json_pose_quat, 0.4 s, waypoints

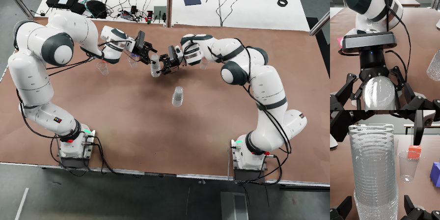R 504 85 72, -18 92 -35, 98 20 -1, 89. L 506 76 175, -2 -84 -53, -100 2 0, 90. Camera -266 -20 1124, 39 1 -92, 7 -100 1
{"right": {"position": [0.504, 0.085, 0.072], "rotation": [0.441, -0.523, -0.635, -0.359], "gripper": 0.089}, "left": {"position": [0.506, 0.076, 0.175], "rotation": [0.345, 0.612, -0.627, 0.337], "gripper": 0.090}}

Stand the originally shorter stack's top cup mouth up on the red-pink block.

{"right": {"position": [0.503, 0.084, 0.064], "rotation": [0.441, -0.523, -0.634, -0.360], "gripper": 0.090}, "left": {"position": [0.501, 0.079, 0.177], "rotation": [0.344, 0.612, -0.627, 0.337], "gripper": 0.089}}
